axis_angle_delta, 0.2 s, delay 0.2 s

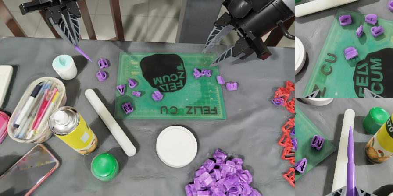R 304 -350 174, 63 28 -72, 66 -69 30, 6. L 339 -52 168, 17 -56 -81, -96 -30 0, 36. Camera 624 -191 536, -45 0 -89, 0 100 0

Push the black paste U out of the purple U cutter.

right position: -1.7 0.0 -7.3; rotation: 0.46 0.19 -0.87 29.2; gripper: 0.0
left position: 0.0 0.0 0.0; rotation: -0.59 0.67 -0.45 0.1; gripper: 3.7
